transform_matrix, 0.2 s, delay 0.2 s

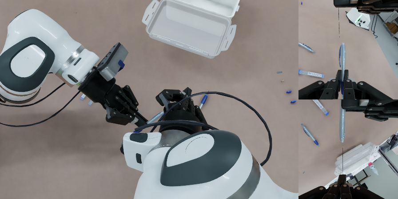R 295 -90 210, 84 -19 -51, 46 75 48, 1. L 261 8 121, -47 -72 -50, -84 20 50, 8. Camera 0 -3 799, 43 -1 -90, 0 -100 1
right matrix: -0.289 0.462 0.839 0.295 0.637 0.747 -0.192 -0.090 -0.715 0.479 -0.510 0.210; gripper: 0.001
left matrix: 0.262 -0.842 -0.472 0.261 -0.660 0.201 -0.724 0.008 0.704 0.501 -0.503 0.121; gripper: 0.008

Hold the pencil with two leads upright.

right matrix: -0.285 0.457 0.843 0.290 0.628 0.753 -0.196 -0.090 -0.724 0.474 -0.502 0.211; gripper: 0.000
left matrix: 0.264 -0.844 -0.467 0.262 -0.661 0.194 -0.725 0.006 0.703 0.500 -0.506 0.121; gripper: 0.005
